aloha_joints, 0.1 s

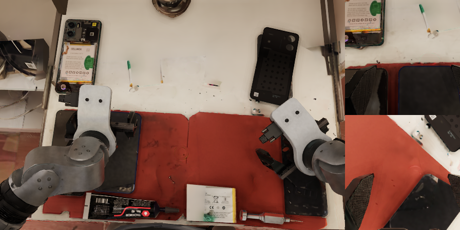R joints -45 -91 53 -27 83 39 -3, 260 -180 45, 45 28 -85, 63 -78 8, 81. L joints -28 46 -23 -31 -98 46 72, 297 123 45, 70 -2 -72, -3 -100 -1, 81. Camera 97 -1 676, 30 1 -95, 4 -100 0
[-0.483, 0.808, -0.396, -0.544, -1.718, 0.808, 1.258, 0.99, -0.793, -1.586, 0.919, -0.476, 1.443, 0.678, -0.051, 0.99]

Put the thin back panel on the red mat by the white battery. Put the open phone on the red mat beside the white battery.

[-0.563, 0.849, -0.366, -0.374, -1.639, 0.835, 1.068, 1.00, -0.829, -1.461, 0.861, -0.359, 1.605, 0.729, -0.267, 1.00]
